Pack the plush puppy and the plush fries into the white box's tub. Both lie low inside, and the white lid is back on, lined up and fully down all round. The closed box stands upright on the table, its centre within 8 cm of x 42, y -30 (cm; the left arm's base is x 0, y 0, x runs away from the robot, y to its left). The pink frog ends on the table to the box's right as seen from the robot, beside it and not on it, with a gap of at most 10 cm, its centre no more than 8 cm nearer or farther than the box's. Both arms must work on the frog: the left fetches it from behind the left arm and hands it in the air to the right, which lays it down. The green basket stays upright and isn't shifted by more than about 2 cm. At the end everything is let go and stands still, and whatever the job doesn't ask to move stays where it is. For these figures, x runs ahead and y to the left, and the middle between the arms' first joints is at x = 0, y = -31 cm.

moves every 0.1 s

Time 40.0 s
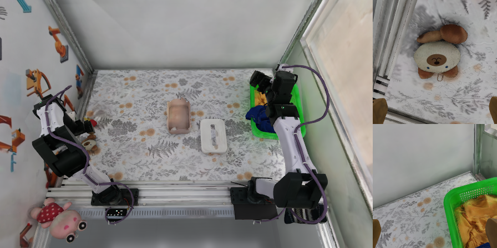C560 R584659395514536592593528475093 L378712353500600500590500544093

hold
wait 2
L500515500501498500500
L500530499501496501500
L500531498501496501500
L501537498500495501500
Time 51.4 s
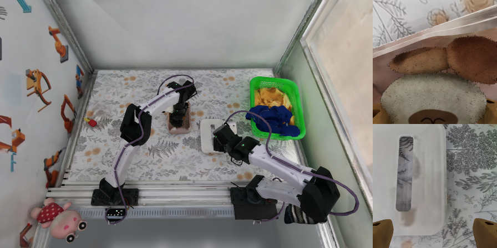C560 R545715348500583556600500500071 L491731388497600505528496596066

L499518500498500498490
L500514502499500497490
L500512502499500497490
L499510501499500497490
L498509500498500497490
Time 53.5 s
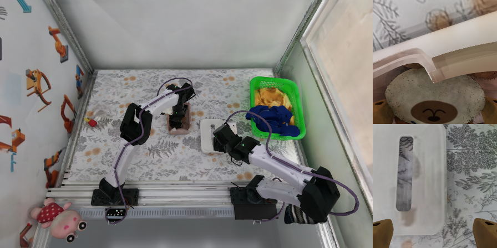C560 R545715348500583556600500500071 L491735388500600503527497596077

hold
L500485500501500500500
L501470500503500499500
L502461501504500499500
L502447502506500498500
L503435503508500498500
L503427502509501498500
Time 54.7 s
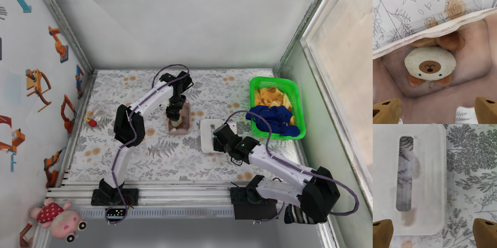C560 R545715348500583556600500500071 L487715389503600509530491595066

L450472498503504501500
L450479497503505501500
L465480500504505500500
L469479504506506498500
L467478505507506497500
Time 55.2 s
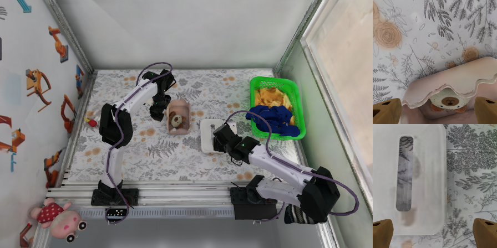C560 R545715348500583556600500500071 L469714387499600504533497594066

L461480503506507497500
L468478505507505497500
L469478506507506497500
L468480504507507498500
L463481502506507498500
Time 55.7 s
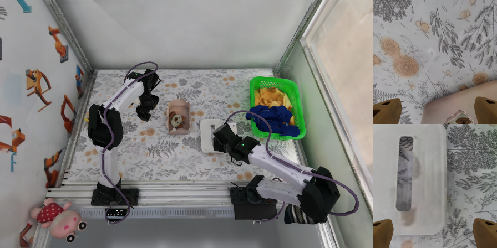C560 R545715348500583556600500500071 L454714387500600502538498592066

L469480503506505498500
L468480504506505498500
L467481503506507498500
L461483501506507499500
L468482502506506499500
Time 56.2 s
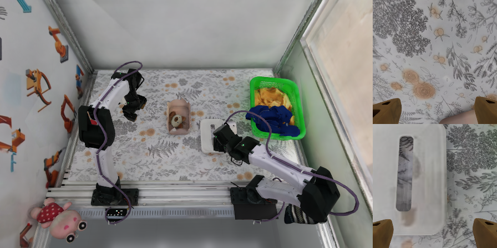C560 R545715348500583556600500500071 L438715387500600500542500591066

R500503508 L467481503507506499500
R500505515 L466482503506507499500
R499507521 L461482502506507499500
R495506519 L468482502506506500500
R492505521501497500500 L467483500506506500500
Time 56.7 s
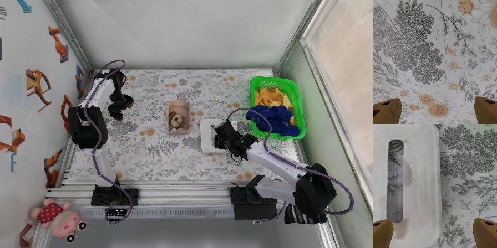C560 R547717352502584554600499497071 L423715388501600500545499589066

R492504524502497501500 L466483499505507501500
R492504528502497501500 L460484500505507501500
R491500525503497502500 L466483501505506501500
R489498524504496502500 L466483501504506501500
R490499523504496502500 L465484502504507501500
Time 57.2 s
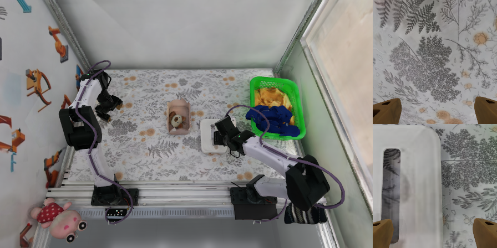C560 R547721358502585553600499498071 L409715387501600500550499587066

R491502524503497502500 L460485502503507501500
R492501521503498502500 L466486502503506501500
R491500518503498502500 L466490501501506501500
R491500516503498502500 L466494500499507501500
R492502515503498501500 L462494501499507501500
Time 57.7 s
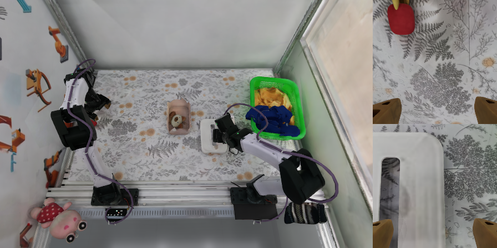C560 R546723362501585553600499499071 L394714387501600502554498584066

R493502514503498501500 L466494500500506501500
R493502512503498501500 L470492499500506501500
R494502511503498501500 L476492499500506501500
R495503509 L478492501500505501500
R496505508 L481493500500504501500
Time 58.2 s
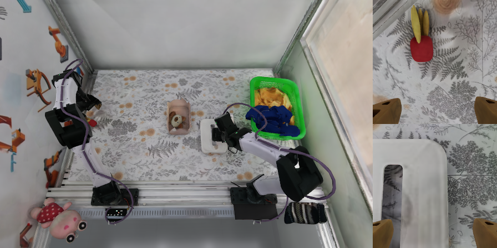C560 R545723364500584555600500499071 L383714387501600501558499581066

R497506507 L483492499500503501500
R497507505 L486492499
R497507504 L488492500
R497507504 L489492501500502501500
R498508503 L488492501
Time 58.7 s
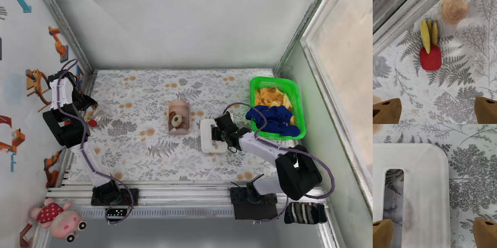C560 R545724365500583556600500499071 L378714387501600501560499580066

R498508503 L488492500
R498508502 L490492499
R498508502 L494492499
R499508502 L496492500
R499507501 L497492501
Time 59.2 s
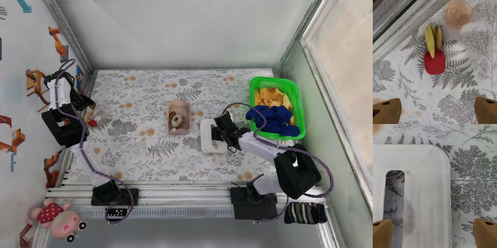C560 R545724366500583556600501500071 L376714387501600500561499579066

R499506501 L497492501
R499504500 L497492501
R500502500 L497493501
L498496500
L498499499
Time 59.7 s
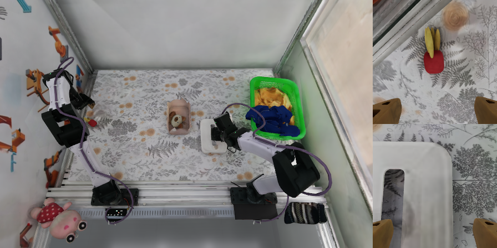C560 R545725366499583556600500501071 L376712387501600501561499579066

L498500499
hold
hold
hold
hold
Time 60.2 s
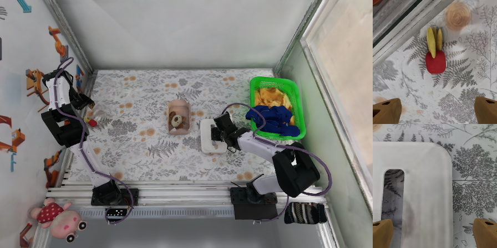C560 R545726366500583556600500501071 L376713387500600500561500579066

hold
R500503499 L502515499500499501500
R500507500 L503530498500497501500
R500506500 L503530498500497500500
R499507501 L503531501502496501500
R499505502 L500529507505495502500
R499505502 L501529505504495502500
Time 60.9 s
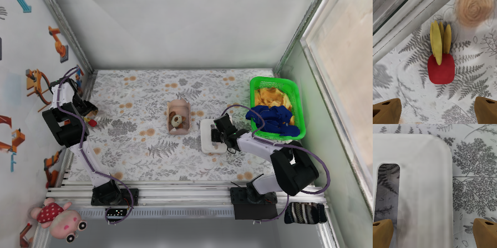C560 R545728365500584555600500501071 L377724384501600496559502581066

R499506502 L501525506504496502500
R499506502 L500522508505496502500
R499506502 L500522506504497502500
R499503502 L501518504503497501500
R498501503 L501517504502498501500
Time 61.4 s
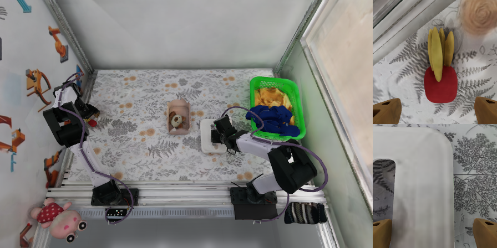C560 R545730365500583555600500500071 L376730385500600499558501582066

R498500502 L501517503
R499500502 L502518502
L503518500
L503518501
L503517500
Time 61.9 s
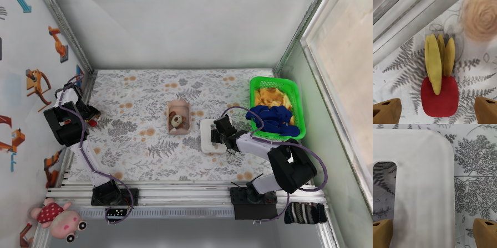C560 R545730366500583555600500500071 L376734386500600500557501582066

L502515501
L503512500
L502510500
L503508500
L503508499
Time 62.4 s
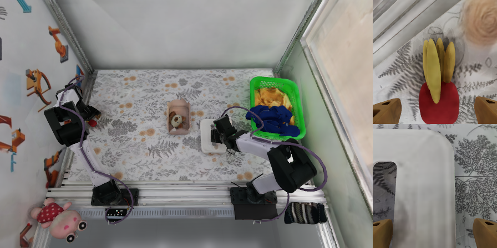C560 R545730366500583555600500501071 L376736386500600500557500582066

L503508499
L503506500
L502503502
L501501502
L502501501
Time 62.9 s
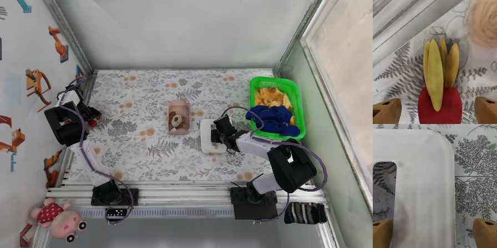C560 R545731366500583555600500501071 L376737386499600500556500583066

L502500500
hold
hold
hold
hold
R499499500500500500469 L500500499500500500460
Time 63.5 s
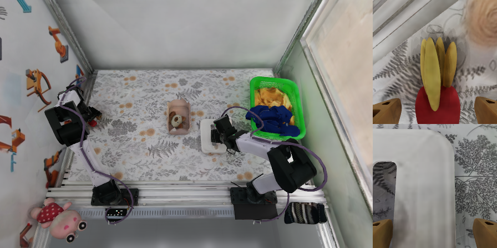C560 R545731366500583555600500501063 L376738386499600500556500583056

R499499500500500500469 L500500499500500500460
R500500500500500500485 L500500499500500500460
R500500500500500500488 L500499500500500500472
R500500500500500500488 L500499500500500500474
R500500500500500500488 L500499500500500500474
L500499500500500500474
L510488501501499499490
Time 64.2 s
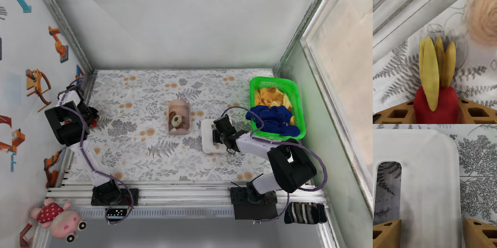C560 R545731366500583555600500501053 L377738386499600500556500583028

L520477503502498499490
L524471503502497499490
L529461502503497498490
L530452501505496498490
L531446501506495498490
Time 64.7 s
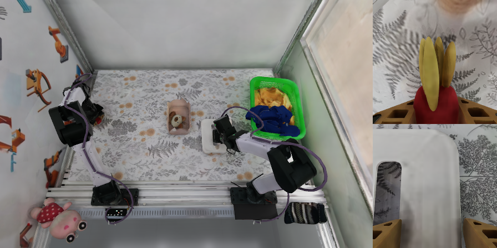C560 R545731366500583555600500501053 L385731387499600501555499584028

L524455500505495498490
L529459500504495497490
L532461501504495497490
L537456504505494497490
L530458505506495497490
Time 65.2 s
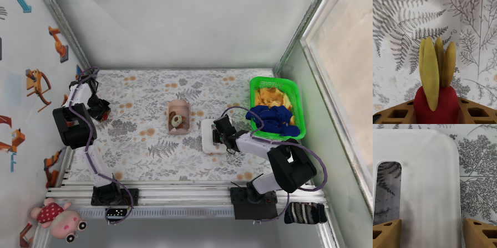C560 R545731366500583555600500501053 L397723388500600502552498586028

L531458506508495497490
L533461506508494497490
L541461506508493497490
L535465505507495497490
L535469505507494496490
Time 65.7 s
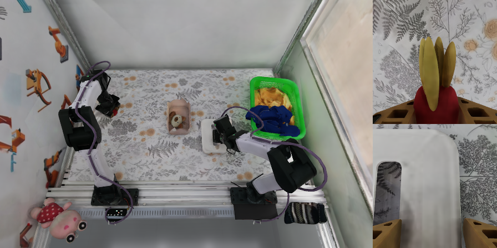C560 R545731366500583555600500501053 L411716390501600506549494587028

L535472506507493496490
L541472507508493497490
L535472506508495497490
L536473507509494497490
L535475508509493497490
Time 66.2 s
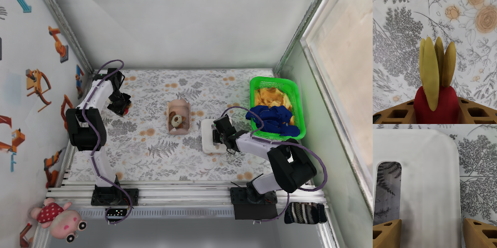C560 R545731366500583555600500501053 L425714391503600508545492589028

L540476510510492496490
L534477511510494497490
L534477512511494497490
L534477513511493497490
L540476515511493497490
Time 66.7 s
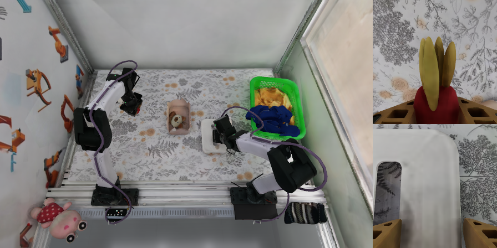C560 R545731366500583555600500501053 L440714391504599511540488591028

L532476514511494497490
L532476517511494497490
L533479518511493498490
L539479520511492498490
L533484516509494498490
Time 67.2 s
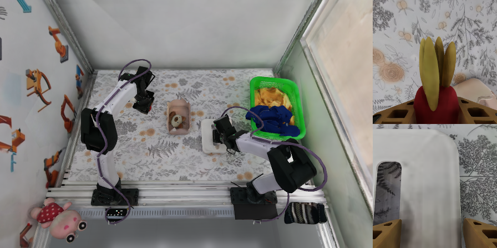C560 R545731366500583555600500501053 L455710392506598518537481591028

L533489516507493498490
L533492516506493498490
L539491518507492498490
L533491514507494498490
L533490513507494498490
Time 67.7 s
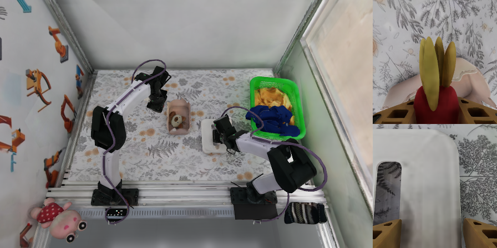C560 R545731366500583555600500501053 L469710394506597522532477592028

L534490515507493498490
L540489518507493498490
L533491513506495498490
L532494511505494498490
L532495511505493499490
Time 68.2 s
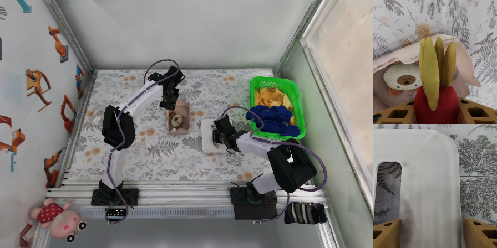C560 R545731366500583555600500501053 L484709398508596528527471592028

L538496515506493499490
L532511512504495499490
L520525511503495500490
L506522511502495500490
L500528514503496500490
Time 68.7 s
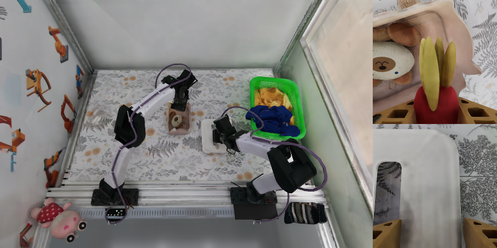C560 R545731366500583555600500501053 L494715400507595530523470592028

L497534516503497500490
L498530516503497499490
L498529517503498499490
L498528519504498499490
L498528518504498499490
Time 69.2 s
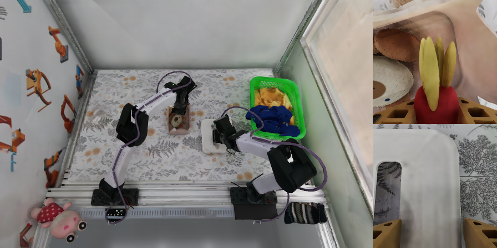C560 R545731366500583555600500501053 L494727402506595530522470593028

L498531517503498499490
L498522514503499499490
L498511513503499499490
L498503511503499499516
L498501509503499499516
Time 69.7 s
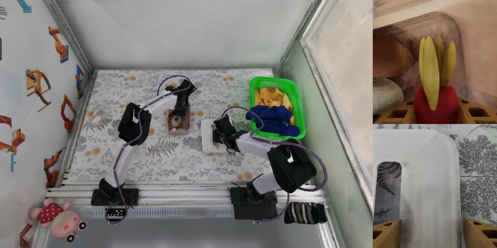C560 R545731366500583555600500501053 L495733403506595531521469593035

L497502509502499500513
L497502508
L497501507
L498500506
L500484502
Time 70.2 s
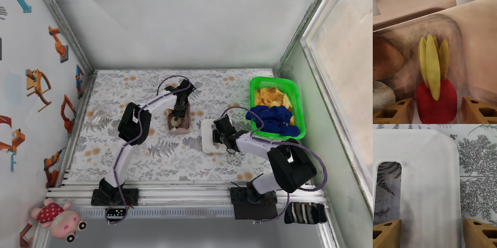C560 R545731366500583555600500501053 L494734404506595531521468593042

L501469498
L502467497
L502456493501501499500
L501450489
L501446487
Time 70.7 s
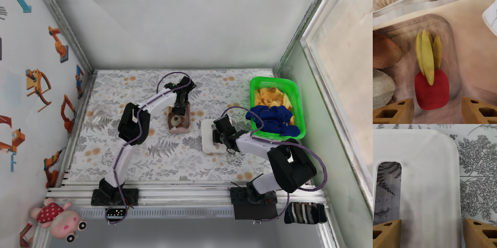C560 R545731366500583555600500501053 L494729405505595531521468593042

L502444488
L502444487
L502447486
L503450486
L504452486502501498500
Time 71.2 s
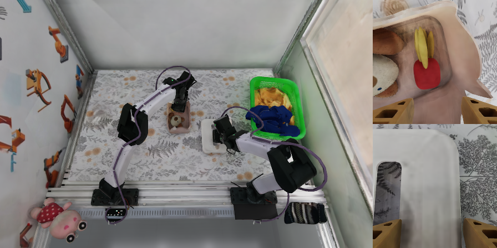C560 R545731366500583555600500501053 L494721405505595531521469593042

L504455486502501498500
L504455487503501498500
L503455488503501498500
L503455488503501498500
L503456488503500497500
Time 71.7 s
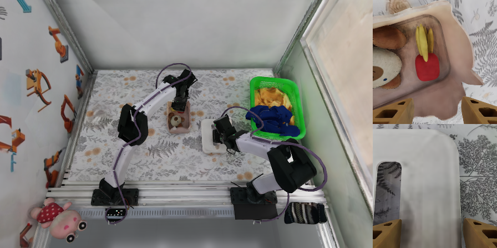C560 R545731366500583555600500501053 L494717404504595531522469593042

L503460488503500497500
L503463488503500497500
L503464489503501497500
L503465489503501497500
L503465490503501497500
L503465490503501497500
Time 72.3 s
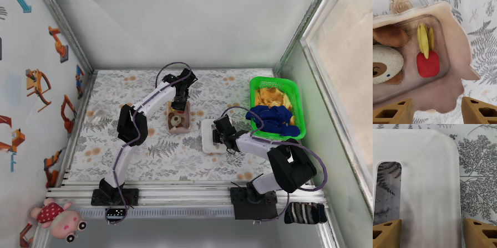C560 R545731366500583555600500501053 L494715402505595531522469593042

L503468491503501497500
L503476495502500498500
L501488498
hold
L498507499
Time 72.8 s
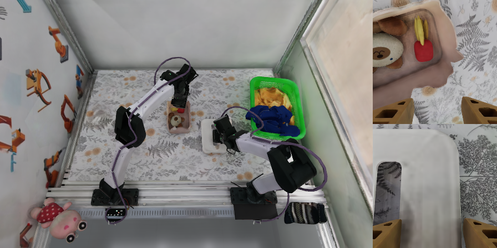C560 R545731366500583555600500501053 L495706401507594534521466592042

L499508499
L500507500
L500507500
L500507500
L500506500
L500506500
L500506500
L500506500
L500506500
L500506500
L500506500
L500506500
L500505500
L500504501
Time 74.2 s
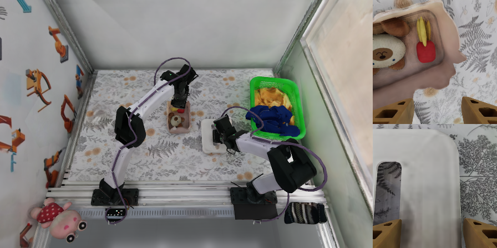C560 R545731366500583555600500501053 L495706400507594533521466592042

L500504501
L500503501
hold
hold
hold
hold
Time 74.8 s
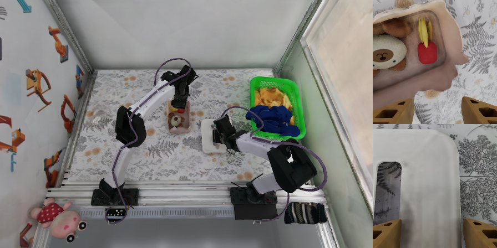C560 R545731366500583555600500501053 L495708400506595532521467592042

L486493503501500500540
L472488504501499501540
L460483505501499501531
L465474506503500500512
L465460505505500498506
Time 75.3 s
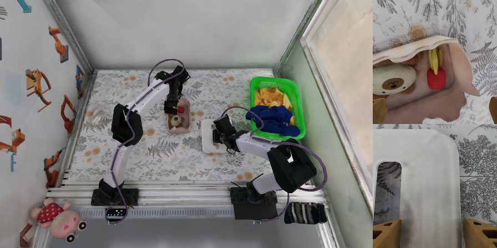C560 R545731366500583555600500501053 L484712402501596528519473594093

L466455502506502497500
L462457498505502498500
L469464497504502498500
L466467496503502499500
L465470491502502499500
